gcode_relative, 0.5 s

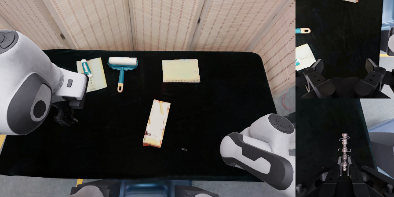R 237 -358 68, -19 4 -98, -94 29 19, 10. L 332 250 323, 1 -1 -100, -100 0 -1, 85. Camera 153 -5 869, 38 3 -92, 6 -100 -1

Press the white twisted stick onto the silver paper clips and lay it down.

T1 G91 G1 X0.1 Y-1.4 Z-4.1 A0.2 B0.0 C-2.3 S0.0
